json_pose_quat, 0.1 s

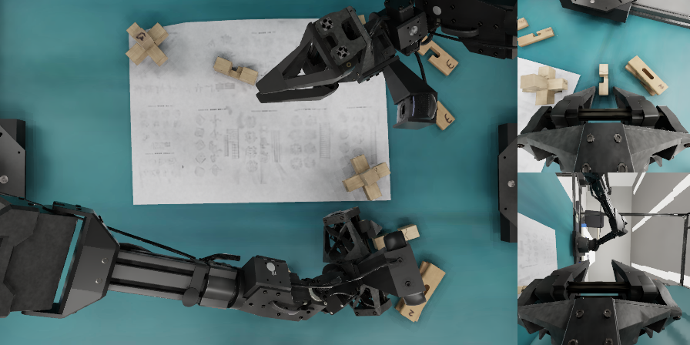R 97 -5 232, -50 87 0, 1 1 100, 48. L -99 -188 19, 23 -66 -72, -94 -33 0, 39. Camera -4 6 698, 2 0 -100, 1 -100 0
{"right": {"position": [0.097, -0.005, 0.232], "rotation": [0.187, 0.180, -0.685, -0.680], "gripper": 0.048}, "left": {"position": [-0.099, -0.188, 0.019], "rotation": [0.216, 0.755, -0.537, 0.307], "gripper": 0.039}}

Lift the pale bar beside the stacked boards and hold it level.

{"right": {"gripper": 0.049}, "left": {"position": [-0.097, -0.188, 0.017], "rotation": [0.218, 0.754, -0.538, 0.307], "gripper": 0.040}}
